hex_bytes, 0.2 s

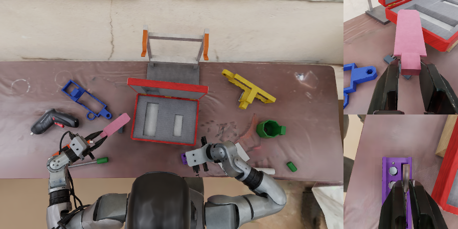R 97 780 -21, -50 86 -11, -22 -1 97, 5. L -243 749 52, 72 35 59, 63 1 -78, 20. Camera 860, 2 98 17, 100 -2 0

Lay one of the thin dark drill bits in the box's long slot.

7E180183C800800800FFF800800800800800800FFF
